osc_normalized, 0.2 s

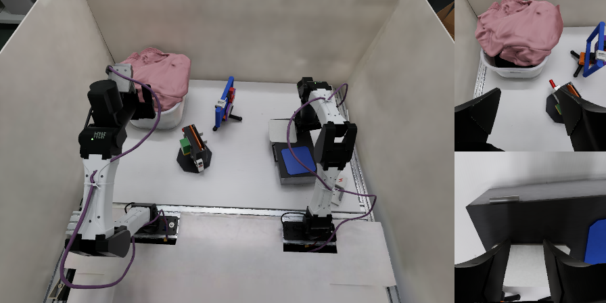R 424 -289 101, 2 -28 -96, -100 -2 -2, 47. L 298 313 390, 94 2 -35, 2 -100 -1, 85. Camera -200 26 988, 49 0 -87, 4 -100 2

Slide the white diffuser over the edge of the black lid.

[-0.003, 0.003, -0.001, 0.004, -0.007, 0.004, -0.11, 0.000, 0.000, 0.000, 0.000, 0.000, 0.000, -0.97]
